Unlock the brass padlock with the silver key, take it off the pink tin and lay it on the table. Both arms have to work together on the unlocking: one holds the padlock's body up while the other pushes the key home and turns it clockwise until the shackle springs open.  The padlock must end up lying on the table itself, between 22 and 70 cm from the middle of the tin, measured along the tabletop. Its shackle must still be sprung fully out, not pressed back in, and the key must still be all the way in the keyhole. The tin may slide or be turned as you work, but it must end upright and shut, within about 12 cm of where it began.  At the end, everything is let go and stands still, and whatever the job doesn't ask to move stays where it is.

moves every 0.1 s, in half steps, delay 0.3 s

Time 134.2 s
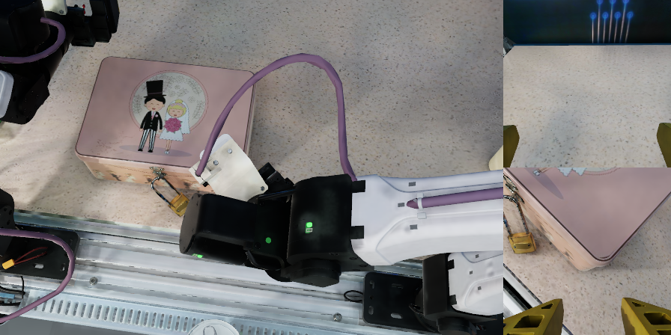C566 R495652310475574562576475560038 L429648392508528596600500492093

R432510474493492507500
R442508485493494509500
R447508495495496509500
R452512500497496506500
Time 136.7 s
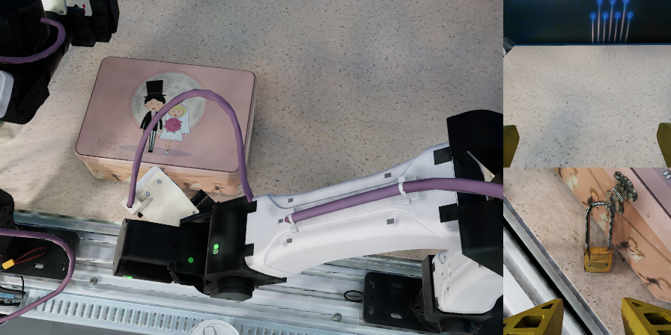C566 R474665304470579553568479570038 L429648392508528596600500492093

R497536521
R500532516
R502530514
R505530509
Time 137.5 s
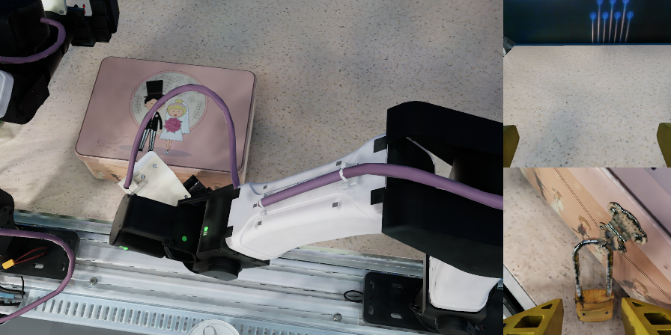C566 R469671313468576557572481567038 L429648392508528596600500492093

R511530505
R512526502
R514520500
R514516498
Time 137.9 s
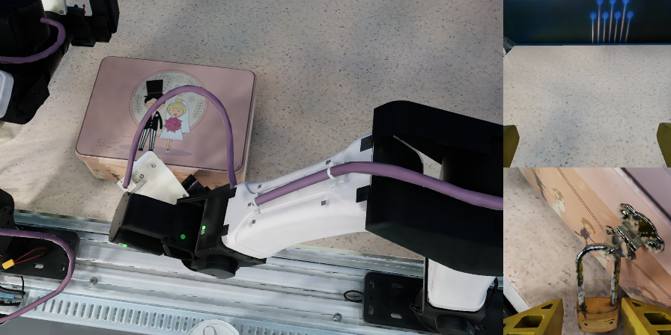C566 R468673314467576556572481567038 L429648392508528596600500492093

R516516498
R516516498
R516516498
R514514498
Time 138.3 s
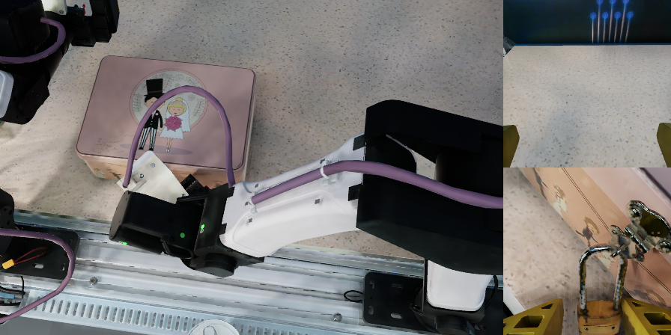C566 R468674314467576556572481567038 L429648392508528596600500492093

R510510497
R504506498
R502502498
hold
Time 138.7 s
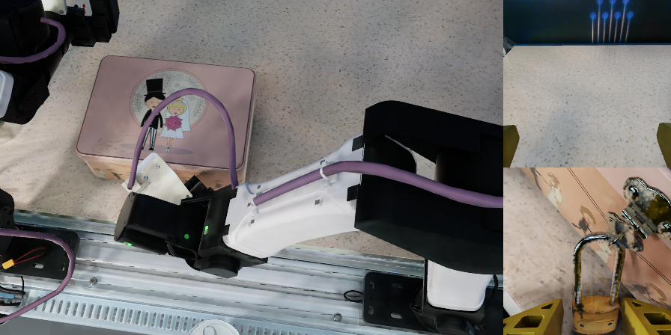C566 R469676314468576556571481567038 L429648392508528596600500492093

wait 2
R502500498500498500492
R502500498500498500492
R500500498500500500484
R496496501500500500484
R496496501500500500484
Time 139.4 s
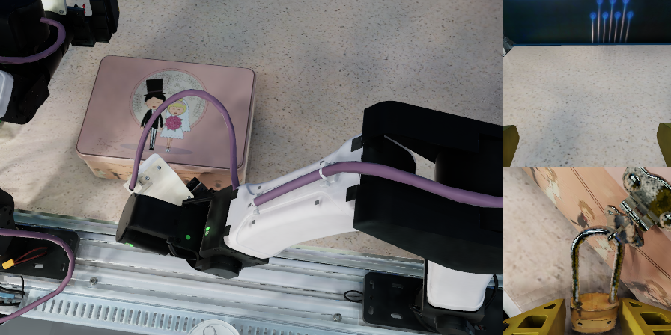C566 R470676314468577556571480567033 L429648392508528596600500492093

R496496501500500500492
R496496501500500500492
R496496501500500500492
R496496501
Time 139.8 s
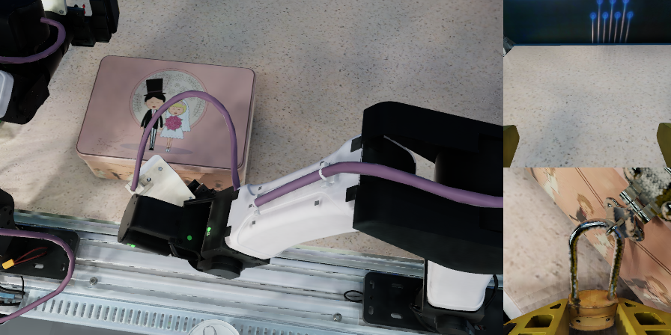C566 R470677314469577556571480567029 L429648392508528596600500492093

R496496501
R496496501
R496496501
R496496501
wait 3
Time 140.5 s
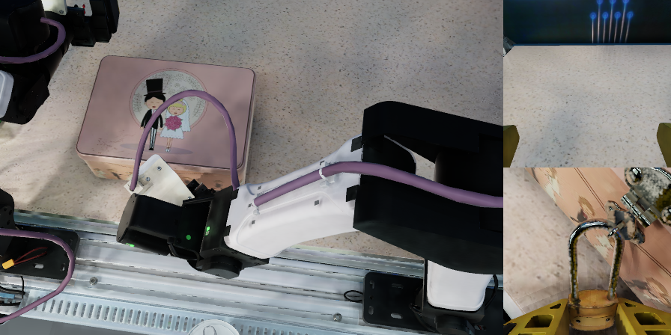C566 R470676314468577556571480568029 L429648392508528596600500492093

hold
R503498506490496501490 L498494488496504501460
R505496511480492503490 L495488476492506503460
R512496529482484502490 L493480465490510503460
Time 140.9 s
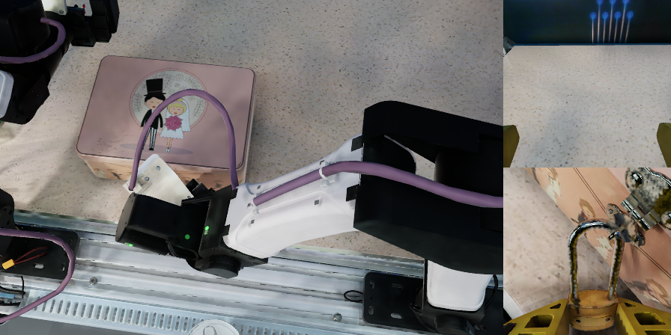C566 R470676314469577556571480568029 L429648392508528596600500492093

R519496540486476502490 L491478459488512504474
R526496545492470501490 L490492455483514506485
R528498547496466501490 L494508452479514509500
R526498545498464500490 L498512452477516509500
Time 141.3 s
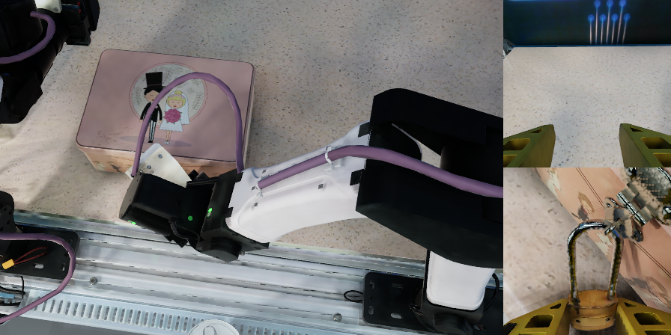C566 R470676318467580550569485570029 L429644389510528596599500490037

R524500545498464502490 L498510452477516509500
R520500534498466502490 L498506454479516509500
R517500522500470502490 L498500456481516508500
R510498497490488501490 L501492460483516508500
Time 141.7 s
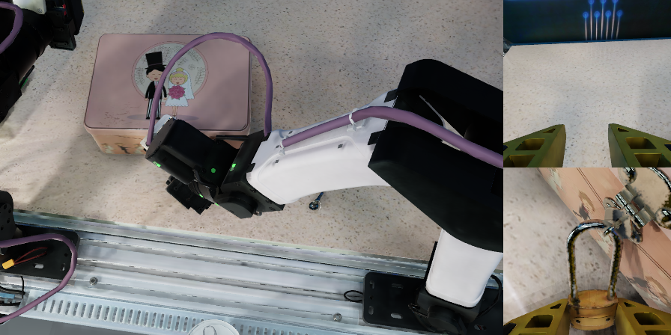C566 R474676328462582544561486578029 L427641383514534593599501485028

R505496479480508501490 L501484462487516508500
R502494471472522500490 L501482462489518507500
R502494467466532498490 L501484462487518508500
R500492468463540497490 L501484462487518508500
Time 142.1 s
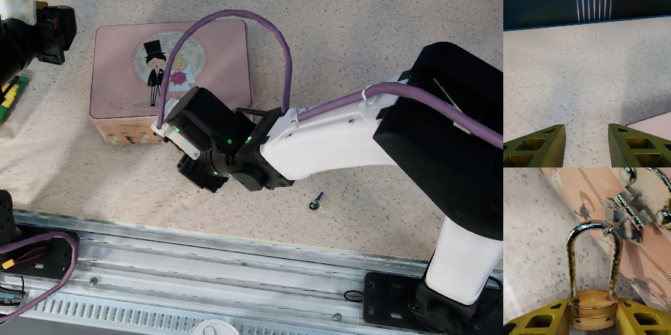C566 R476676334459582540554487583029 L426642377518542589598502479028

R498494466463544497490 L505482461487518508500
R496494468463546497490 L505482459489518507500
R500498470465548494490 L505482457489518505500
R498496470465550494490 L503484457489518505500
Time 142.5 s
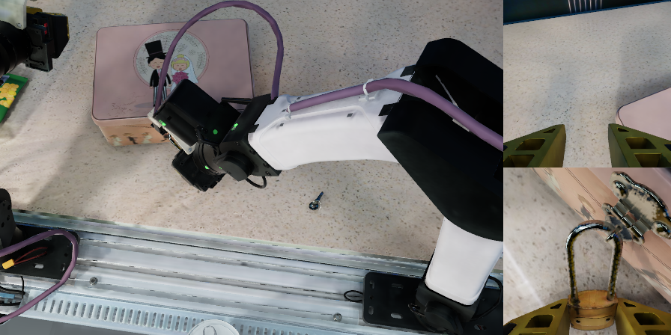C566 R475674331466588533565496576029 L425641372522548585596504472028

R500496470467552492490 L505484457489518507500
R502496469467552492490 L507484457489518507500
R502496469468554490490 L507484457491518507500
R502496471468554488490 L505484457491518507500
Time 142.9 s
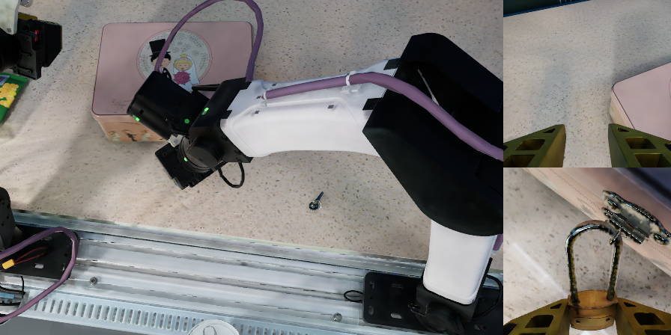C566 R473673329474593527579504561029 L425639366526554580594505466028

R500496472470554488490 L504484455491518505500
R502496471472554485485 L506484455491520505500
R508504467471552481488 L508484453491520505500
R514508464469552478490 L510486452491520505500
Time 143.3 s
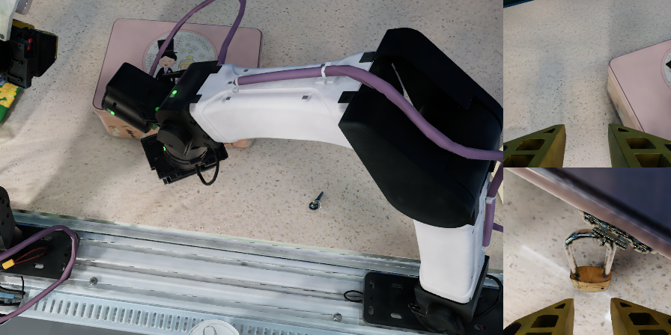C566 R470671328483596520592508539021 L425638361529559575591506460028

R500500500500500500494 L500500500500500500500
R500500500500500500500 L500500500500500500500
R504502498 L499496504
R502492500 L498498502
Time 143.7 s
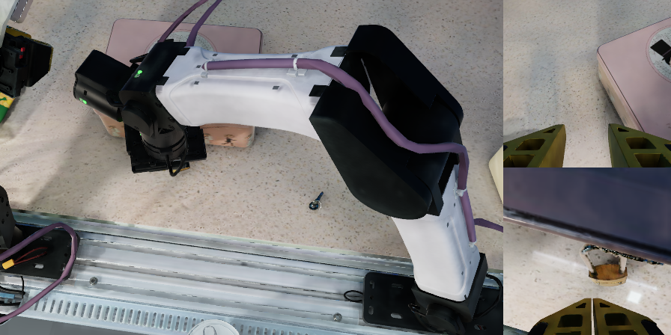C566 R466669328489598515598508519000 L425637357532563571589507454028

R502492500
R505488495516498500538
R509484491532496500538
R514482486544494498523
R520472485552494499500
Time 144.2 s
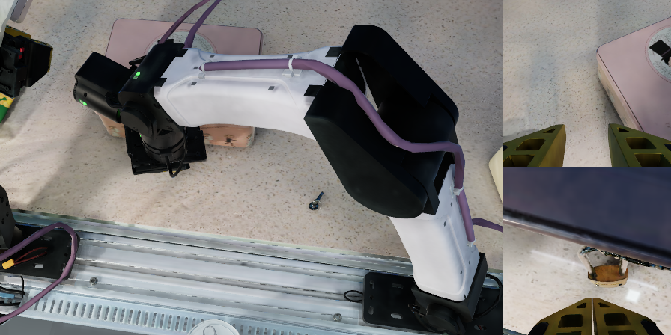C566 R466670328490598515598507519007 L425637356532563571588507454028

R516464498555498503500
R513462506555500505500
R511464511549502506500
R513466510547502506500
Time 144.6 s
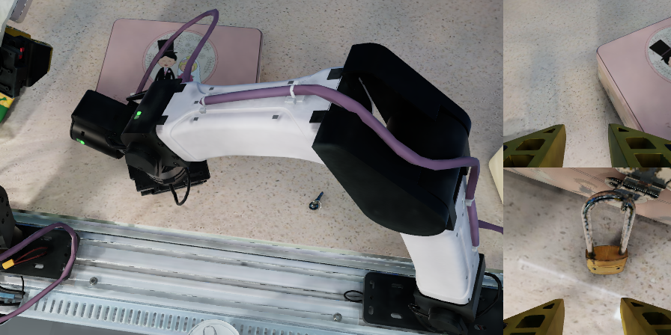C566 R468671323492595529596500526037 L425637356532563571588507454028

R515466508547502506500
R517464506545502506500
R511466509533504508500
R510468513523506509500
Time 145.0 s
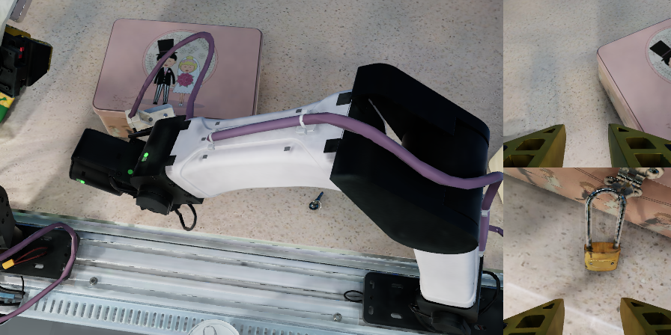C566 R469669322491587548595494530037 L425637357532562571588507454028

R510470515517508508500
R513474510513506506500
R513478506511506507500
R513478504509506507500
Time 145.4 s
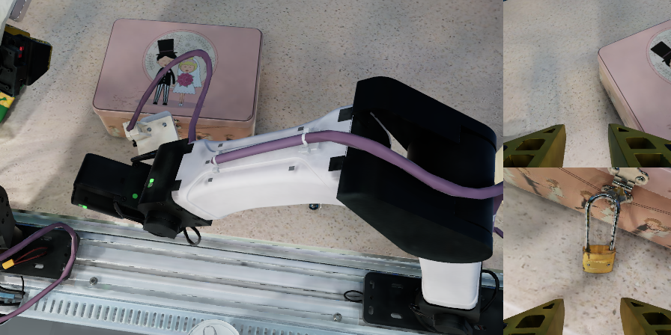C566 R469668322489581557595491531037 L425637357532562571589507454028

R511482505509504505500
R504488501504502503500
hold
hold
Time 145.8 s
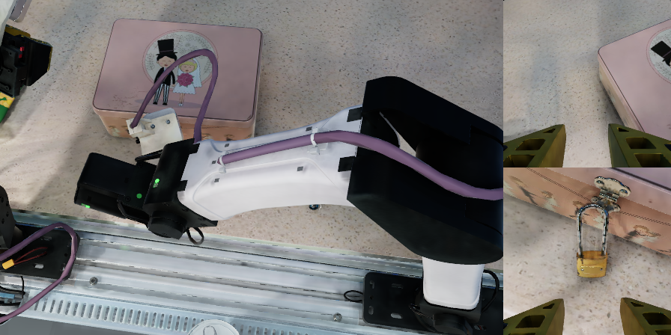C566 R470666323489579560595491529037 L425637357532562571589507454028

R502504498
hold
hold
hold
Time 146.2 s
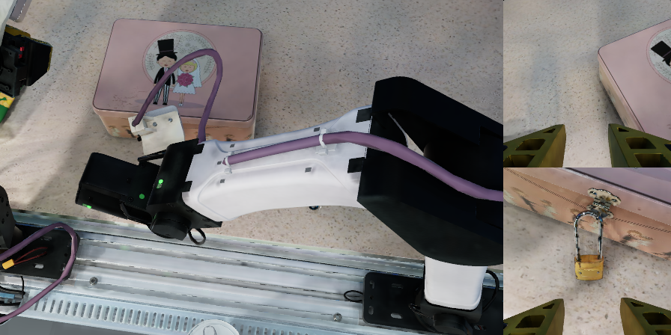C566 R471665323488577562596492528037 L425637357532562571589507454028

hold
R496518513504502499500
R493534523508502501500
R492544531510502499500
R495548527507502495500
R498550529505502493500
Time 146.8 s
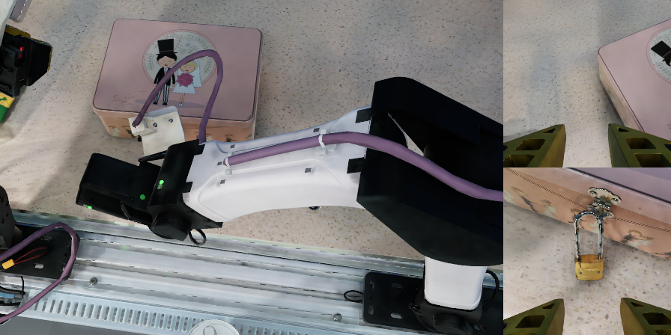C566 R470665323487577563596493527037 L425637357532562571589507454028

R502548530503500492500
R504546532503500490500
R506546528501500490500
R507540521500498488500
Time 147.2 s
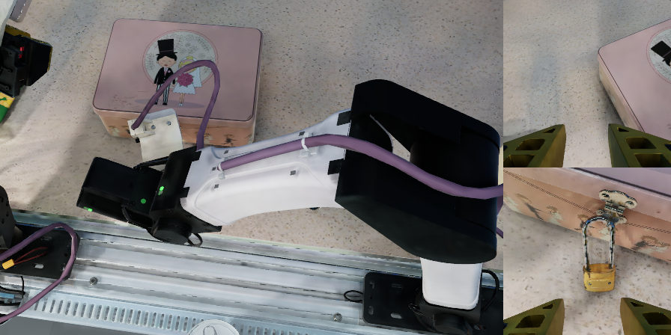C566 R468667325486574565596496526037 L425637357532562571589507454028

R507540519500498488500
R507542519498498488500
R507546521498498488500
R507546521498498488500
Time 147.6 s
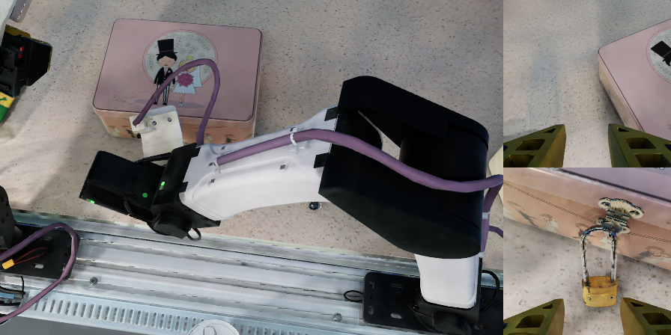C566 R467670328485574566597496526037 L425637357532562571589507454028

R506540517499498490500
R507536511499498490500
R509534509499498490500
R511534509496498488500
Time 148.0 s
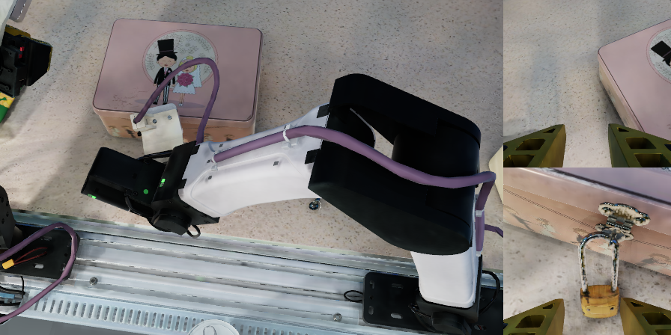C566 R467671330486573567597495525037 L425637357532562571589507454028

R511534509496498488500
R511534509496498488500
R509530507497498490500
R502518502497498494500
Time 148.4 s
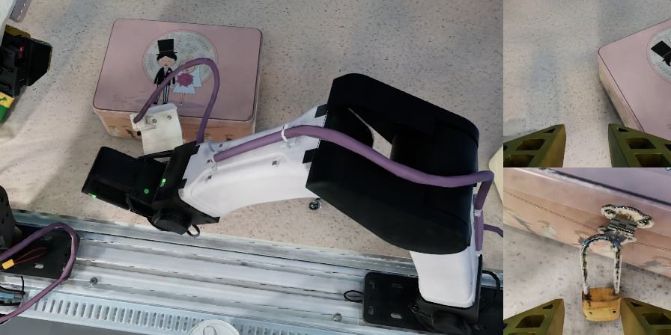C566 R467672330486573567597496526037 L425637357532562571589507454028

R498508498
R498502498
hold
hold
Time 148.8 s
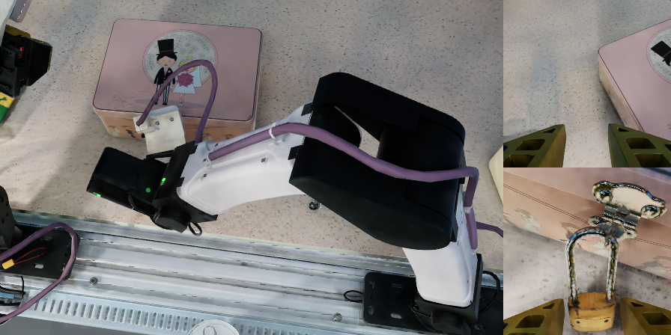C566 R469676331489574566596491526037 L425637357532562571589507454028

hold
R498502500498500500496
R496504502
R498504502
R496502502
R494498503
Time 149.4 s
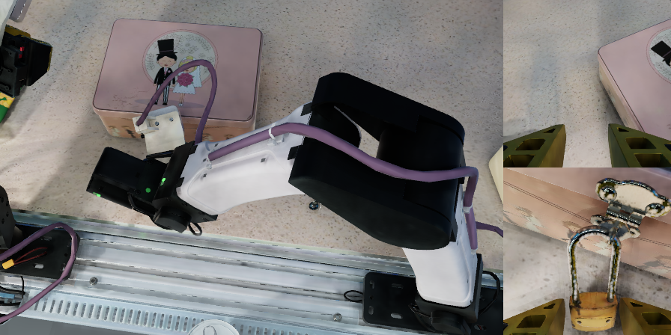C566 R469676331489574566596491526035 L425637357532562571589507454028

R494496501
R494496501
R494496503
R494496503
R494496501
R496496501
R494494503
R494494503
R496494502
R498498500
hold
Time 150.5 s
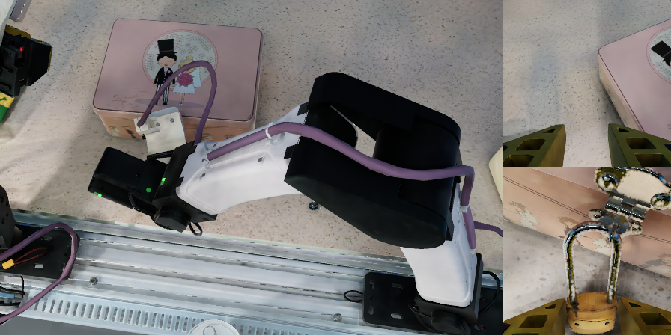C566 R469677332489575565596491526034 L425637357532562571589507454028

hold
R500498500500500500491
R500498500500500500491
R500500500500500500482
R500500500500500500482
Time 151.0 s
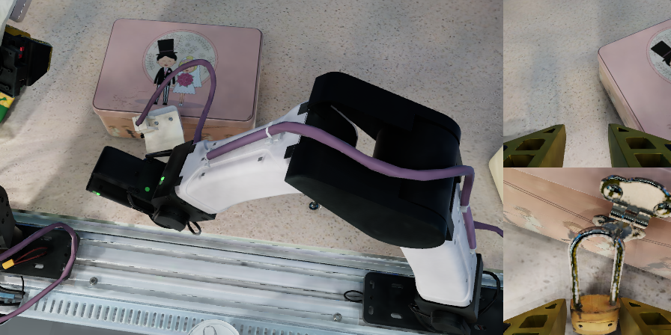C566 R468676332489575566596491526032 L425637357532562571589507454028

R500500500500500500482
hold
hold
hold
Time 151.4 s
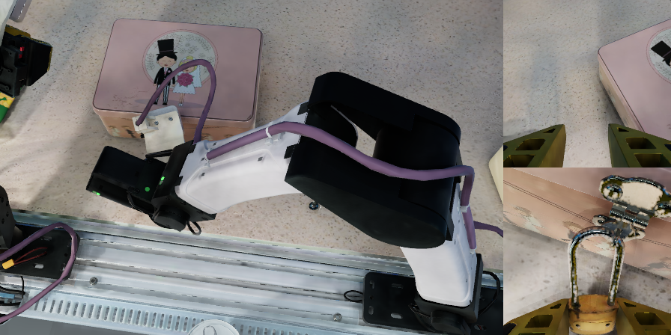C566 R468676332489575566596491526029 L425637357532562571589507454028

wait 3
R497498494490506501490 L503498492498502500500
R497496490480514505490 L506496483496506502500
R502494486470518504490 L507496475494508503500
R514494482464522503490 L510496468492510503500
R525494479462524501490 L512490466492512503500
R531494478459524497490 L516486466492514503500
